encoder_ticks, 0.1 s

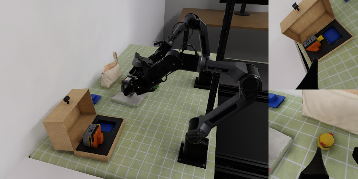R joints 15 109 -46 0 -18 -5, 436 -186 53, 74 23 -63, 31 -95 3, 61. L joints 0 54 -51 0 47 35, 257 307 254, 72 -2 -69, -39 -84 -39, 69. Camera 0 1059 745, 27 -81 -52, -95 -32 0
2216,3290,1526,2047,1841,1994,61,2046,2666,1473,2052,2585,2447,69

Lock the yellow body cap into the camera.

2227,3302,1534,2038,1810,2021,61,2046,2666,1473,2052,2585,2447,69
